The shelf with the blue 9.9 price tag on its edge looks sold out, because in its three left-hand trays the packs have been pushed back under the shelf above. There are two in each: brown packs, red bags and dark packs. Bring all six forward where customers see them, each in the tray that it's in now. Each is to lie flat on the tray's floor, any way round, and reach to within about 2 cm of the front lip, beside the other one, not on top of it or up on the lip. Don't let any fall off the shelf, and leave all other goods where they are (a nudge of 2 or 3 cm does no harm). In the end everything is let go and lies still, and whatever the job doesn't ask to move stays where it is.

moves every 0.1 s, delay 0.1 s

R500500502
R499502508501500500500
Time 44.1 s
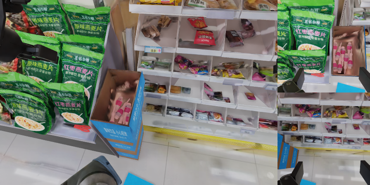C558 R592585317504588548599502488088 L426583336503587549599505485087

R499503517502500500500
R499506526504500501500
R499508534505500501500
R499511541506499501500
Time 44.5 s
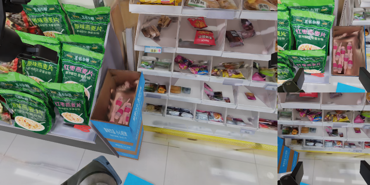C558 R592587325503586551599503488088 L426583336503587549599505485087

R499513547506499500500
R501517550507499500500
R502520552508500500500
R505523553509500500500
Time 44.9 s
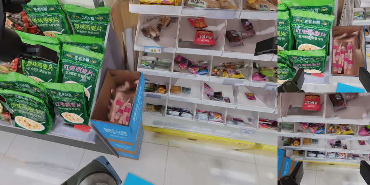C558 R591592343503581559599504490088 L426583336503587549599505485087

R507525553509499500500
R509527552510499500500
R511529548510499499500
R512531545510500499500
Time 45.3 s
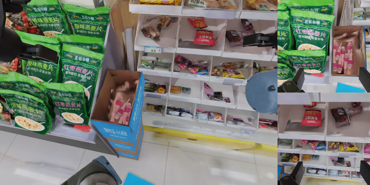C558 R594601362502573569599505491088 L426583336503587549599505485087

R514533540510500499500
R515533536510500499500
R517534530510500498500
R517532525510500497500
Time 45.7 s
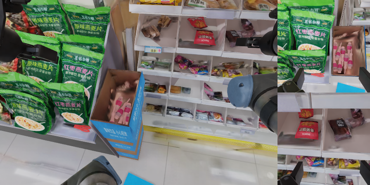C558 R599613375503563577600505492088 L426583336503587549599505485087

R517532520509500497500
R516530515509500498500
R516528511508500498500
R514525507507500498500
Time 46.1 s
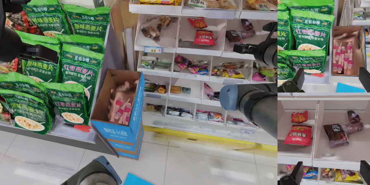C558 R605624382505553584600503492088 L426583336503587549599505485087

R513521504506500498500
R511518502505500498500
R509515501505500498500
R507511500503500499500
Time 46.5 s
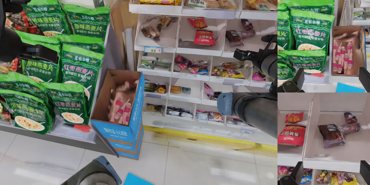C558 R609631383507547588600500492088 L426583336503587549599505485087

R504507499
R502503499
hold
hold
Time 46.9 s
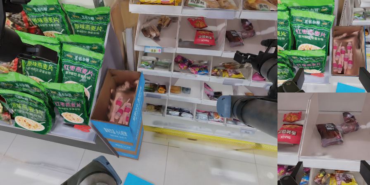C558 R610632383507546589600500492088 L426583336503587549599505485087

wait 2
L499500502
L498501507
L496502514501500501500
L495503522502500502500
L495505530502500503500
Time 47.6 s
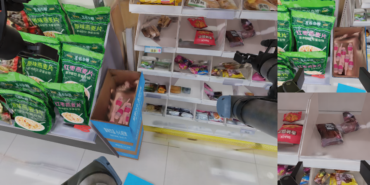C558 R610632383507546588600500492088 L425583340502586550599506485087

L496509538502500503500
L498511545503500504500
L501512550505499504500
L507516555506499503500
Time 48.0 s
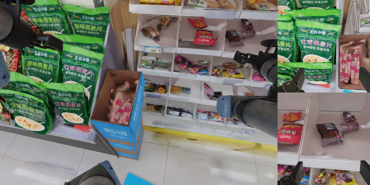C558 R610632383507546588600500492088 L424587355498584554598512486087

L513519558506499503500
L521522561507500502500
L528524561508500502500
L536526560509499501500
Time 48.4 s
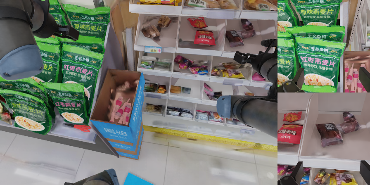C558 R610632383507546588600500492088 L430594377495579561598516487087

L544529556510499500500
L552531552511499499500
L557533546511500498500
L562534540511500497500
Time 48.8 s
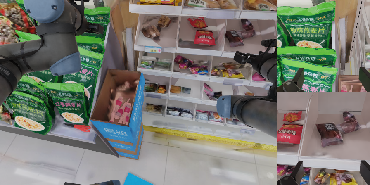C558 R610632383507546588600500492088 L448604397495570571598517491087

L565535532511500496500
L566535524511500495500
L566535516510500494500
L563533509509500494500
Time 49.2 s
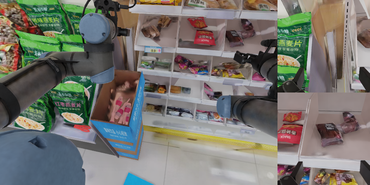C558 R610632383507546588600500492088 L471617407499559581599512493087

L560531503509500493500
L555529499508500494500
L548526495507501494500
L541522493506501495500
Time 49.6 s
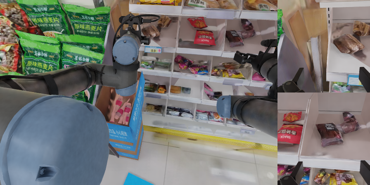C558 R610632383507546588600500492088 L492627407503550586600505493087

L532517493505501495500
L524514494503500496500
L514508496502500497500
L506504498
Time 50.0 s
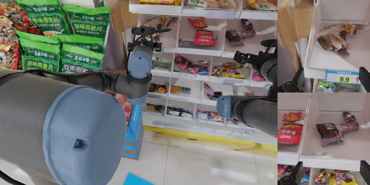C558 R610632383507546588600500492088 L502632405506546589600500493087

L502501499
hold
hold
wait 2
R501501506501499499460 L500502506500500500460
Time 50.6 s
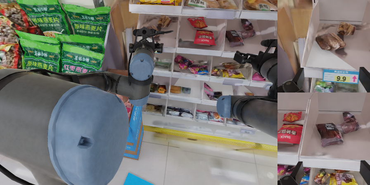C558 R610632383507546588600500492088 L502632405507545589600500493087

R501502512502499499460 L501503512501499500460
R502502517502499499460 L501503517501499500460
R501501513501499500466 L501502513501499500464
R501501512501499500481 L501501513501499500479
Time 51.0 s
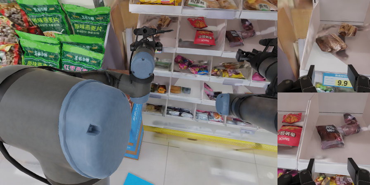C558 R611633387506544589600500494045 L503633409506545589600500493045

R501502513501499500490 L502502514502499500490
R502503516 L502502517
R502502513 L502502513
R501502512501499500500 L501501513501499500500
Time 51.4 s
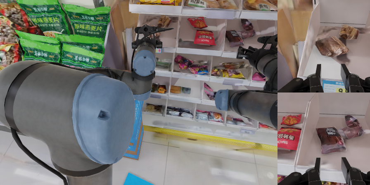C558 R611634392505544590600500494035 L503634414505543590600500494034

R501502513 L501502514502498500500
R502502516502498500500 L501502517
R502501513 L502501513
R501501513 L501501513501499500500
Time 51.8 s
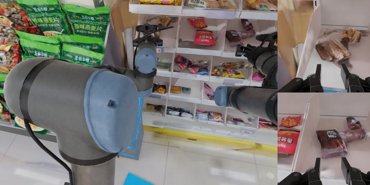C558 R612635397503542591600500496035 L504635419504541591600500496034

R501501514501499500500 L501502514
R501503516 L501503517502499500500
R501502512 L501501513
R501501512501499499500 L501502513502499500500
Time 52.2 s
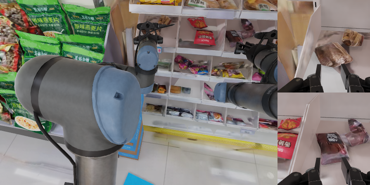C558 R612636401503541591600500497035 L504636424503540592600500497034

R501502513 L501501513
R502502515502499500500 L502502515502498500500
R501502513 L502501513
R501501512501499500500 L501502512
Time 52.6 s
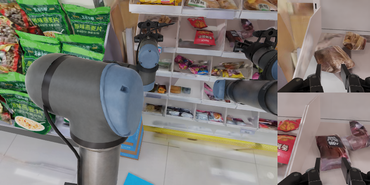C558 R613637406502540592600500498035 L505637429501538592600500499034

R501501511 L501501511
R501501510501499500500 L500502511501499500500
R501501509 L500501510
R501501508 L500501509
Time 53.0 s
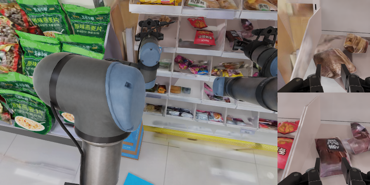C558 R613638409501539592600500499035 L505638432500538593600500500034

R501501507501499500500 L501500507
R500501506 L501501506
R500500505 L500501506501500500500
R500500505 L500501506
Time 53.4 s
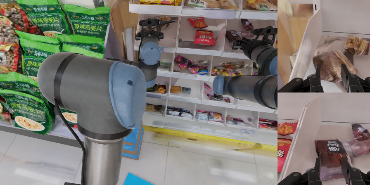C558 R613638411500538592600501500035 L505638434500537593600500500034

R500501505 L500500506
R500501505 L500500505
R500500505 L500500505501499500500
R500500505 L500500504
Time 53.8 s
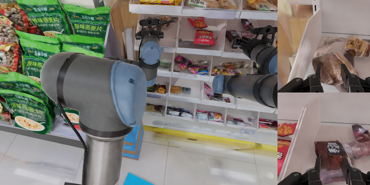C558 R613638413500538592600501500035 L505638436500537593600500500034

R500500504501499499500 L500500504
R500500503 L501500503
R500500503 L501500504
R501499504 L500500504
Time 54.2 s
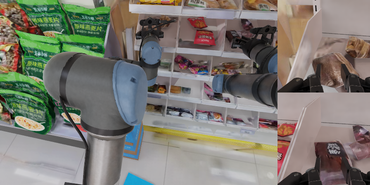C558 R613638414500538593600500501035 L505638437499536593600500501034

R500500504 L500500503
R500500503 L500501503
R500501503 L500500503
R500500503 L500500504
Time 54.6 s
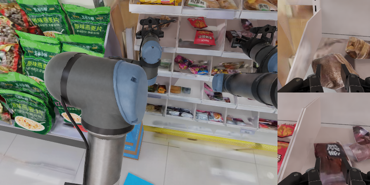C558 R614639415500538593600500501035 L506638438499536593600500501034

R500500503 L500500504
R500500503 L500500504501499500500
R500500503 L500500503
R500500502
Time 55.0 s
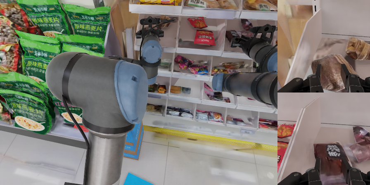C558 R614639416500538593600500501035 L506639439498535594600500502034

hold
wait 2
R501501506502499500500 L501503506501500500500
R501501511504499500500 L502505511502500500500
R502502513505500500500 L503506513503500500500
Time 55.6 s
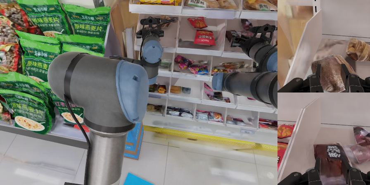C558 R614639418499536593600500501035 L506639441498534594600500502034

R502502513504500500500 L502505513
R503504514 L502505514502500500500
R502503513502500500500 L502504513
R503505512 L502505512
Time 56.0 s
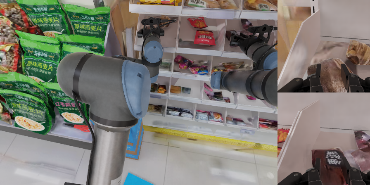C558 R615640423499532595600500501035 L507641446499532595600500502034

R502505512499500500500 L501505512
R501507511 L501508511
R501508508497500500500 L501508508
R501510503497500500500 L500508504498500500500
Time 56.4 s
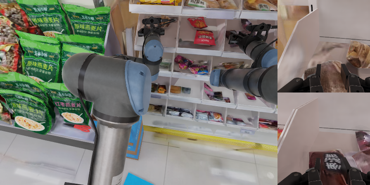C558 R615642426499533594600500501035 L508644449499532595600500502034

R500510501496500500500 L499507501497500500500
R498508495495501500500 L498506494495502500500
R497505490494503500500 L497503488495503500500
R497504488493504501500 L496502485494503500500
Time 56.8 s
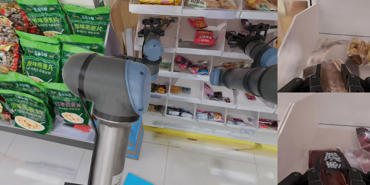C558 R615644425500538592600500500035 L508645448501536593600500500034

R497503488495504501500 L496502485495503501500
R497503487497503500500 L496502485495503501500
R496503486498503500500 L496502484496504501500
R496503487497503500500 L496502484496504500500
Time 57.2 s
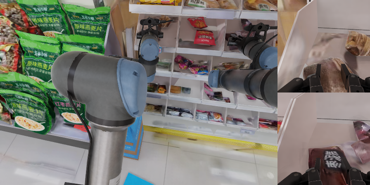C558 R614644421504542591600500496035 L506645443504541591600500496034

R496503488497504501500 L496502485497504500500
R497503488498503500500 L496502486497503500500
R498503491499502500500 L497501489
R498503492499502500500 L497501490499502500500
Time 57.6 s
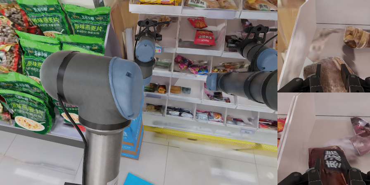C558 R613644417507543590600500492035 L505645438508543590600500492034

R498503492 L498501491
R497503491498502500500 L498501490499502501500
R497503492498502500500 L498501490499502501500
R497503492 L498501491
